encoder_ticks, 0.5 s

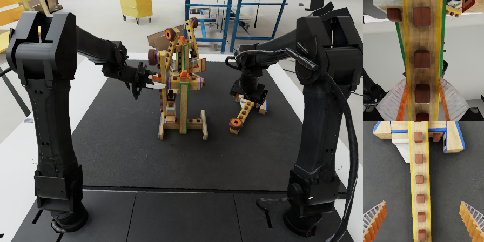R joints 14 115 83 -39 18 39, 450 -256 106, 36 -24 -90, -55 -84 1, 82. L joints -4 115 84 -37 73 -107, 406 88 211, 2 -96 -28, 100 0 7, 31. Camera -218 11 557, 77 0 -64, 1 -100 1
2209,3354,2988,1600,2252,2495,82,2007,3359,3004,1625,2873,826,31

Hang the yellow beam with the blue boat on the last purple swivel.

2217,3390,2968,1631,2243,2493,81,2007,3359,3004,1625,2873,826,20
